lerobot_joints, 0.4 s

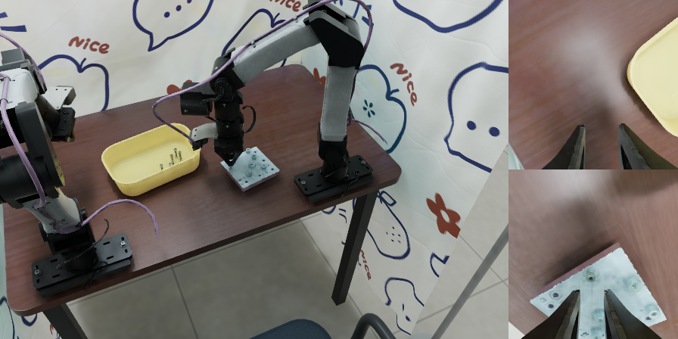R joints 63 91 58 -57 0 -3, 119 -79 73, 0 -1 -100, 91 -42 0, 18. L joints 0 66 53 -56 11 25, 252 276 164, 37 -20 -91, -47 -88 0, 24. Camera -623 190 828, 64 -29 -71, -41 -91 0
{"right_j1.pos": 62.8, "right_j2.pos": 91.1, "right_j3.pos": 57.6, "right_j4.pos": -57.0, "right_j5.pos": 0.3, "right_j6.pos": -2.6, "right_grip.pos": 20, "left_j1.pos": -0.1, "left_j2.pos": 65.5, "left_j3.pos": 53.3, "left_j4.pos": -55.7, "left_j5.pos": 11.4, "left_j6.pos": 25.5, "left_grip.pos": 27}

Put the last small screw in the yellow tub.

{"right_j1.pos": 62.9, "right_j2.pos": 91.8, "right_j3.pos": 55.4, "right_j4.pos": -54.2, "right_j5.pos": 0.1, "right_j6.pos": -2.2, "right_grip.pos": 18, "left_j1.pos": -0.1, "left_j2.pos": 65.5, "left_j3.pos": 53.3, "left_j4.pos": -55.7, "left_j5.pos": 11.4, "left_j6.pos": 25.5, "left_grip.pos": 27}
